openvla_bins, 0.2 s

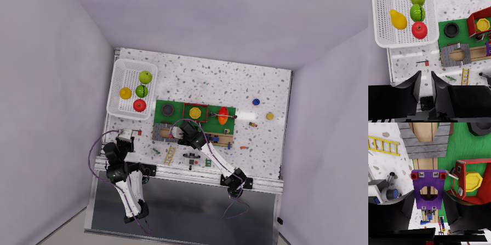R 30 75 1315, -36 -2 93, 16 -99 4, 62. L -285 79 1201, 19 -70 69, 97 24 -2, 25. Camera 1429, -1 -4 -100

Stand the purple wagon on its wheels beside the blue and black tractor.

128 129 135 127 128 129 149 128 128 127 129 128 128 70
